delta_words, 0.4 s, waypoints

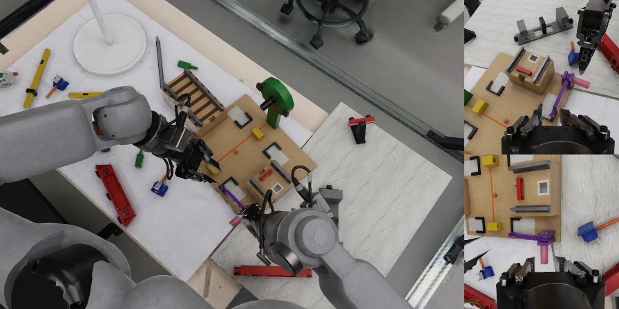R 27 932 214, -33 90 30, 59 44 -68, 31. L -34 911 313, 54 84 -11, -37 12 -92, 25. Camera 1016, 0 93 37, 100 0 0

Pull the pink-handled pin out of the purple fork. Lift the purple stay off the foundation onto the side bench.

R right 0 tipaway 0 close 1 L right 25 down 24 near 16 tipaway 1 cw 26 tipleft 12 close 1
